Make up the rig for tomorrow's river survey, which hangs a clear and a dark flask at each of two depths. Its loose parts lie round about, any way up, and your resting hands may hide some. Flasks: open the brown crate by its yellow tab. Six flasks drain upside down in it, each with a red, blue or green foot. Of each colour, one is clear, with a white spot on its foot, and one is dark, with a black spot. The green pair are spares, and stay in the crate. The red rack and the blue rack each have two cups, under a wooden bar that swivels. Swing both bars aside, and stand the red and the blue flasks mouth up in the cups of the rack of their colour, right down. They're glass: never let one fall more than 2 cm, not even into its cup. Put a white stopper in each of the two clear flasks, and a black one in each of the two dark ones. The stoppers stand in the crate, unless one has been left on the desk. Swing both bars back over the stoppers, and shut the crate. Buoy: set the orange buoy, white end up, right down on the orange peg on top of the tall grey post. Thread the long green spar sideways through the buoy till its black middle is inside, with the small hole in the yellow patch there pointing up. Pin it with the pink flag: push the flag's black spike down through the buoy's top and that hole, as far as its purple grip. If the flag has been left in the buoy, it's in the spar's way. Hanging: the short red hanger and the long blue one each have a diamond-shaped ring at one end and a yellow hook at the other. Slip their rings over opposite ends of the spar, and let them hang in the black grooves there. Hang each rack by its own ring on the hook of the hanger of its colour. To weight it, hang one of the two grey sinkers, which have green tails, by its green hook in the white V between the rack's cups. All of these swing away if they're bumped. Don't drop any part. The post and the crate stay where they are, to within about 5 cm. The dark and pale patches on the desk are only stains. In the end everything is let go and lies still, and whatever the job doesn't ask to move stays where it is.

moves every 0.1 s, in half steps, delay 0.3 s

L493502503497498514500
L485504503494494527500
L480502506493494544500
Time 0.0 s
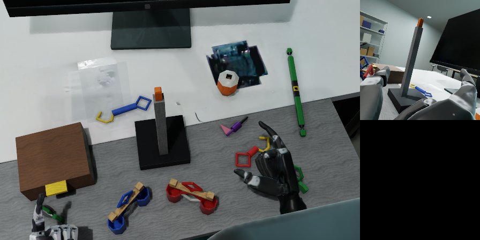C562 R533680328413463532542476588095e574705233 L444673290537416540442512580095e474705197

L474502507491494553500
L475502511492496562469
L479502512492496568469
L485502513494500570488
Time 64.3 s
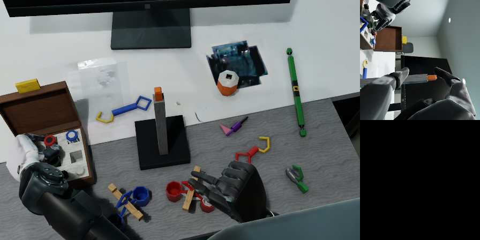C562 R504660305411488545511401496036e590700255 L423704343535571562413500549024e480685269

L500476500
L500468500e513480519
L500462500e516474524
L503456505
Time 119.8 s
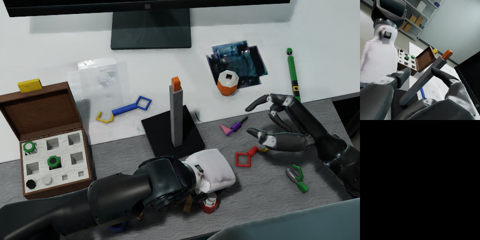C562 R529652329400508495491442581029e623675275 L515695309495598483588512545016e437658281

hold
hold
hold
hold
hold
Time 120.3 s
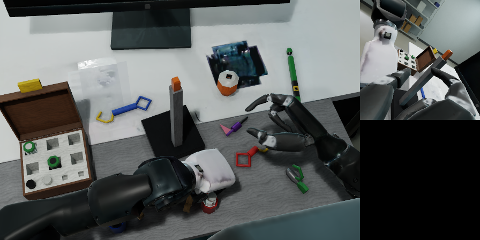C562 R529652329400508495491442581029e623675275 L515695309496598483588512545016e437658281

L499504504498500498500
L499506506497500493500
L499506504
hold
L500504500
L500506500
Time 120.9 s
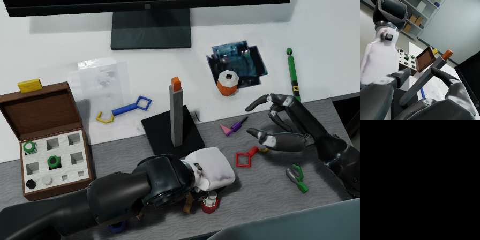C562 R529652329400508495491442581029e623675275 L515696310497598483589510545016e437659280

L500508500
L500508498
L500508498
L500508500
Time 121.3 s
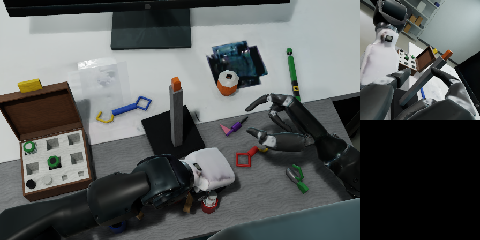C562 R529652329400508495491442581029e623675275 L515697310498598482589510545016e437660280

L500510500e506516493
L498512500e506518493
L501514496
L500514498
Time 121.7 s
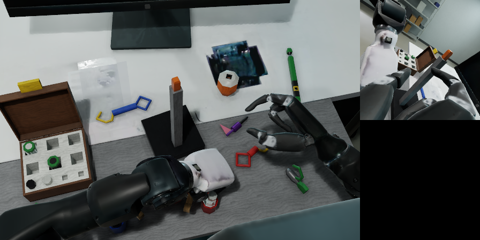C562 R529652329400508495491442581029e623675275 L515698311499598482589509545016e437661279

L500508498
L500504500
L498504500
L498504500
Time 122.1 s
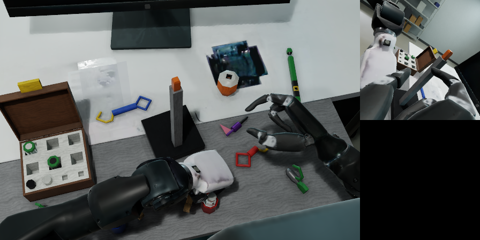C562 R529652329400508495491442581029e623675275 L515700311499598482589509545016e437663278

L498504500
L498504500
L498504500
L498504500
L498504500
hold
hold
hold
L500500500
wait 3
L500500500500500500538
L500500500500500500538
L500498500500500500520
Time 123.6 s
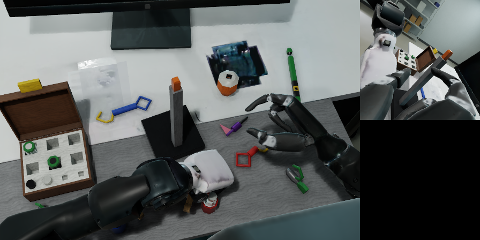C562 R529652329400508495491442581029e623675275 L515700311499598482589509545016e437663278

L502492500500500498505
L502494500
L502496502
L502496502
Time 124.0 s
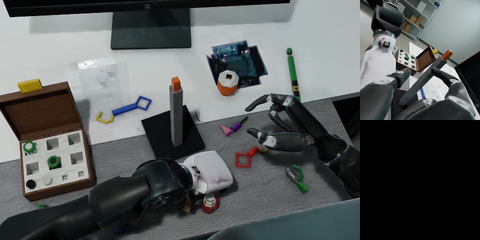C562 R529652329400508495491442581029e623675275 L515701310499598481589510545041e437663278

L500476498
L497458493
L487434491501496494486
L476422489500488490486
L440426484493476482494
L415432479488466477500
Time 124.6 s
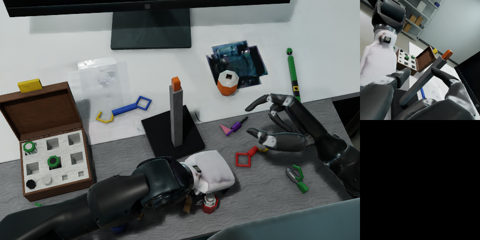C562 R529652329400508495491442581029e623675275 L515696309500598480589509545041e436662278

L387452481486458479500
L380468480485458483500
L373484482480458486500e415504405
L370492486476458489500e423496405
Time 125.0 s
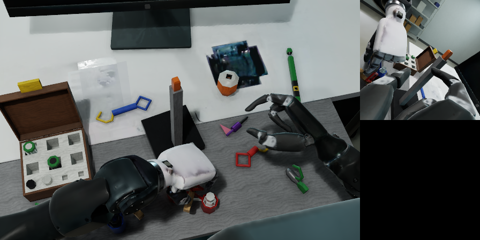C562 R529652329400508495491442581029e623675275 L505682306516596476581501558034e425658273

L368502496471458492500
L368508506471458492500
L367508522473460491500
L370508529474462487500
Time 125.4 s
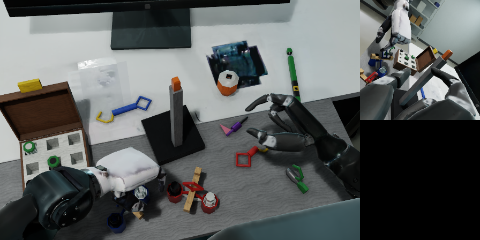C562 R529652329400508495491442581029e623675275 L482677302532590469564503576034e410658257

L372510539479464483500
L372510546483464482500e478476467
L372514546487464481500e483480474
L370516547491464482500
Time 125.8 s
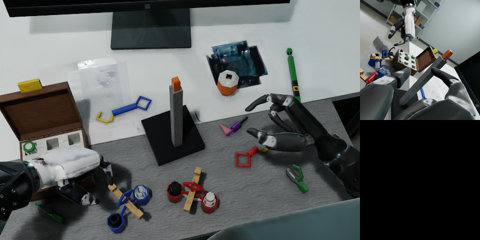C562 R529652329400508495491442581029e623675275 L459678306547580464545513588034e402654245

L375526542496466479500
L379534535497466475500
L385550524497464473500
L391562517498462471500
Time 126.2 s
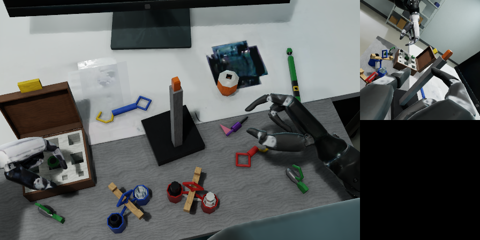C562 R529652329400508495491442581030e623675275 L436681315564570470527516595034e399652241

L418572504499468473500
L440576496498472477500
L479566492499482484500
L507556495500488488500
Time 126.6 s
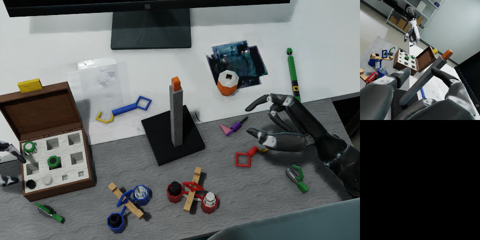C562 R529652329400508495491442581030e623675275 L413689319580558486507513599034e401655241

L513534497500494492500
L507516497
hold
hold
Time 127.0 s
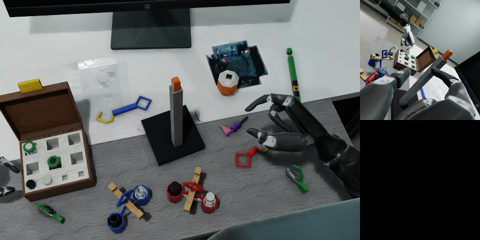C562 R529652329400508495491442581030e623675275 L409700318587550495498513599034e403661241

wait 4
L510502502
L518504502
L523510498
L522516494
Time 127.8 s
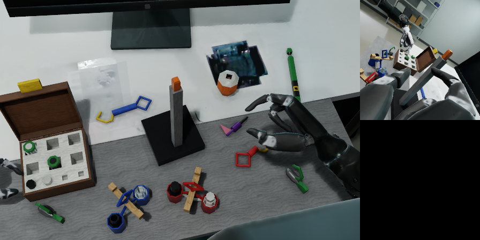C562 R529652329400508495491442581030e623675275 L410701318587549496497513599034e404662241

L522518494498502500500
L520520494
L513514497
L505508495
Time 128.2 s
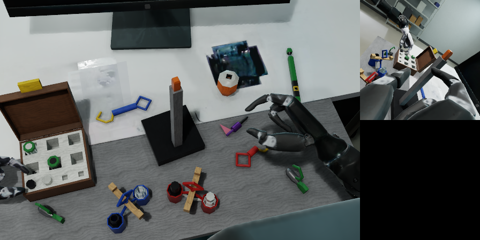C562 R529652329400508495491442581030e623675275 L414702319588548497497512599034e404664239

L501506496500500502477
L498504498500500502477e504508499
L498504498498500502494
hold
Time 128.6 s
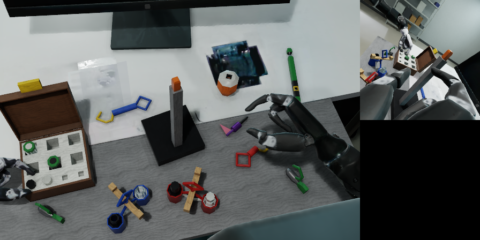C562 R529652329400508495491442581030e623675275 L416703318588548496498512599026e405665238

hold
hold
L498492498500500500505
L498482500
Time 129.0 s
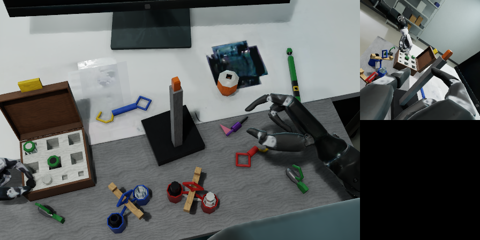C562 R529652329400508495491442581030e623675275 L416703318587548496498512599017e405666238

L498460500
L502444500502500500500
L537440487507492495500
L570450475510482492500
L604480452502490492500
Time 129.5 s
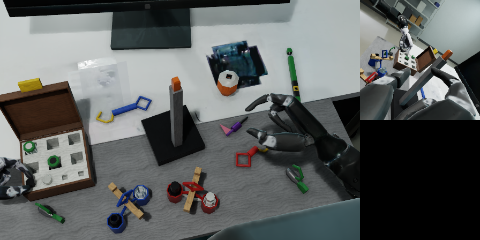C562 R529652329400508495491442581030e623675275 L416700318588548496497513599017e404666236

L618502440491500492500e511534437
L623496447488516500500e507516477
L622480459489526506500
L619470457498530510500
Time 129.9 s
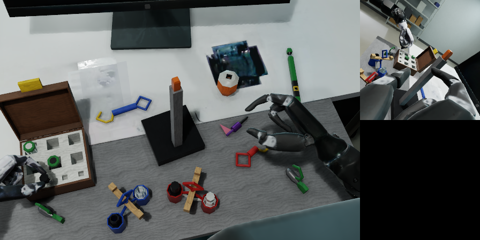C562 R529652329400508495491442581030e623675275 L430692315590543506488511599017e403667226

L614466450506528509500
L588502450509520506500e476460495
L557540452506516509500
L524540474503508505500
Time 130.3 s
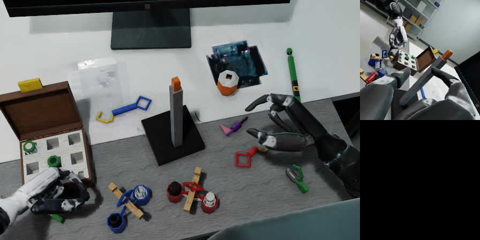C562 R529652329400508495491442581030e623675275 L453689306589545491501516599017e403668224

L511526486
L502510498e493486503
L500508502e489480504
L498508498
